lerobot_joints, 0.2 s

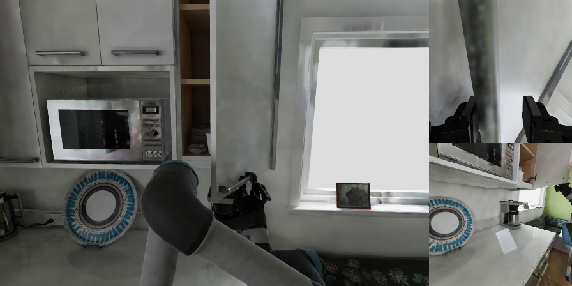R joints -268 -79 114 -306 -48 43, 312 -286 539, 67 4 74, -51 -70 50, 32. Camera -419 -169 803, 98 -1 -19, -1 -100 0
{"j1.pos": -267.7, "j2.pos": -78.7, "j3.pos": 114.3, "j4.pos": -306.2, "j5.pos": -47.5, "j6.pos": 43.2, "grip.pos": 37}

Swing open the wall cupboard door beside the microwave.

{"j1.pos": -269.6, "j2.pos": -75.9, "j3.pos": 108.6, "j4.pos": -309.7, "j5.pos": -47.8, "j6.pos": 53.1, "grip.pos": 37}
